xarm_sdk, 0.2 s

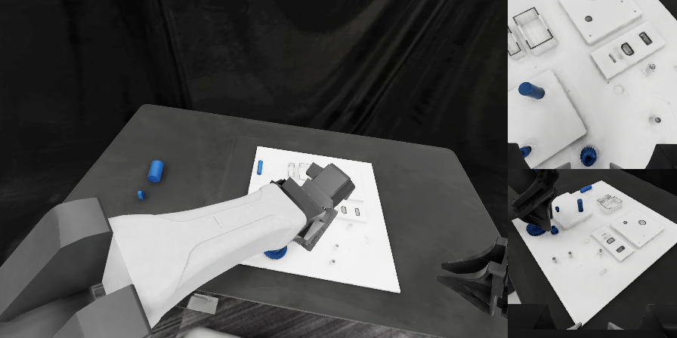R 287 -334 116, 48 64 -59, 79 -61 -2, 30. L 342 -58 50, 42 -26 -87, -52 -85 1, 43. Camera 128 34 548, 61 6 -79, 17 -98 5
right.set_servo_cartesian([287.1, -334.4, 116.3, -177.9, -53.6, 50.4])
right.set_gripper_position(343)
left.set_servo_cartesian([342.4, -57.9, 49.8, 179.5, -29.8, -31.3])
left.set_gripper_position(498)

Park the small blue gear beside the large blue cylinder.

right.set_servo_cartesian([287.0, -334.4, 116.4, -178.0, -53.6, 50.4])
right.set_gripper_position(342)
left.set_servo_cartesian([349.0, -61.2, 33.0, 179.7, -30.4, -31.5])
left.set_gripper_position(509)
